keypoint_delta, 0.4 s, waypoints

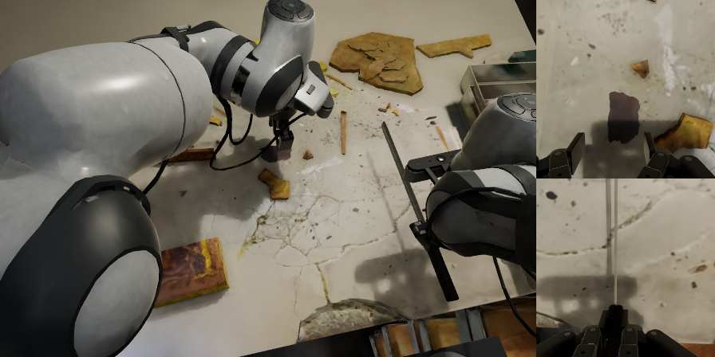R 324 675 183, 4 98 -20, 97 0 23, 17. L 21 699 448, -3 100 2, 23 2 -97, 66. Camera 772, 0 90 43, 100 0 0

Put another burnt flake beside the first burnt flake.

R500500500516500504484500496 L373480367508497491505502499
